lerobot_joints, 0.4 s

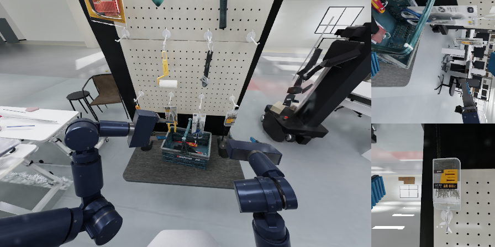R joints 102 -128 49 114 -62 -82 18, 527 -260 321, 91 -14 -40, 15 99 0, 92. L joints -115 -115 115 -122 -18 98 -69, 561 83 338, 46 -76 -45, 19 -41 89, 92. Torso joints 546. Base. Head 0 40. Camera 147 -1 727, 77 0 -64, 0 -100 1
{"right_j1.pos": 101.7, "right_j2.pos": -127.9, "right_j3.pos": 49.1, "right_j4.pos": 113.9, "right_j5.pos": -62.4, "right_j6.pos": -82.2, "right_j7.pos": 17.9, "right_grip.pos": 100, "left_j1.pos": -115.2, "left_j2.pos": -114.8, "left_j3.pos": 114.5, "left_j4.pos": -122.4, "left_j5.pos": -17.9, "left_j6.pos": 98.1, "left_j7.pos": -68.8, "left_grip.pos": 100, "t1.pos": 545.8, "forward.pos": 0.0, "left.pos": 0.0, "turn_left.pos": 0.0, "pan.pos": 0.0, "tilt.pos": 40.0}

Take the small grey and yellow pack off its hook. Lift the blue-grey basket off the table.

{"right_j1.pos": 101.7, "right_j2.pos": -127.9, "right_j3.pos": 49.0, "right_j4.pos": 113.9, "right_j5.pos": -62.4, "right_j6.pos": -82.2, "right_j7.pos": 17.9, "right_grip.pos": 99, "left_j1.pos": -115.2, "left_j2.pos": -114.8, "left_j3.pos": 114.5, "left_j4.pos": -122.4, "left_j5.pos": -17.9, "left_j6.pos": 98.1, "left_j7.pos": -68.8, "left_grip.pos": 100, "t1.pos": 545.8, "forward.pos": 20.1, "left.pos": 1.7, "turn_left.pos": 0.2, "pan.pos": 0.0, "tilt.pos": 39.9}
